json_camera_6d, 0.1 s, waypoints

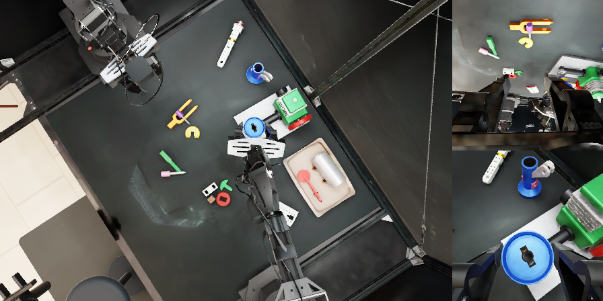R 80 -71 957, 2 -58 81, 100 6 1, 60. L -191 -170 860, 38 47 79, 73 -68 5, 44. Camera 1059, 0 -4 -100
{"right": {"position": [0.080, -0.071, 0.957], "rotation": [0.060, -0.813, -0.580, 0.998, 0.063, 0.014], "gripper": 0.060}, "left": {"position": [-0.191, -0.170, 0.860], "rotation": [-0.564, -0.563, 0.605, 0.733, -0.678, 0.052], "gripper": 0.044}}

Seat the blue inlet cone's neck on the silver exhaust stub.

{"right": {"position": [0.079, -0.070, 0.959], "rotation": [0.046, -0.817, -0.575, 0.999, 0.050, 0.008], "gripper": 0.018}, "left": {"position": [-0.191, -0.170, 0.861], "rotation": [-0.566, -0.565, 0.600, 0.733, -0.678, 0.053], "gripper": 0.045}}
